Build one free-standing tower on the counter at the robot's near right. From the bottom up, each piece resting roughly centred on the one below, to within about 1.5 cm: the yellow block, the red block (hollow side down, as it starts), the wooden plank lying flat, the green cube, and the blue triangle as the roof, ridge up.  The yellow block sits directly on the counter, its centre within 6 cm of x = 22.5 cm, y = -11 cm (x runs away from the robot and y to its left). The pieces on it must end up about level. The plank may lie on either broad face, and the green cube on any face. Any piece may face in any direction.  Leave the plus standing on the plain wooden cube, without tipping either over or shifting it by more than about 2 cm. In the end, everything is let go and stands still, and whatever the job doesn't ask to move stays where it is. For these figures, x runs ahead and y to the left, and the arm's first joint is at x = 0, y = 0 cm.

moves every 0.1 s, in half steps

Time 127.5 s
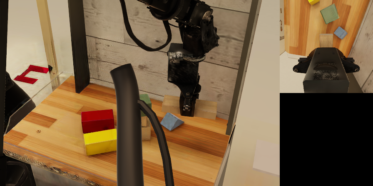C536 R522595361502600502481502402028

R508612484493490504490
R501580488495498503490
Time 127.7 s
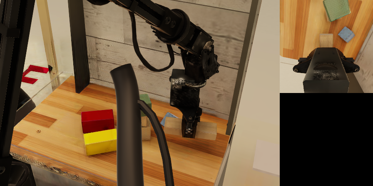C536 R523604360501600500483501401028

R501554488
R499532496
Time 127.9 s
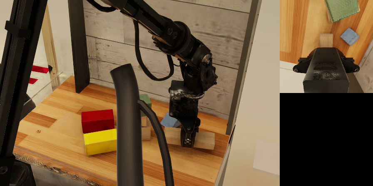C536 R523609360500600500484500401028

R496522499
R497512497
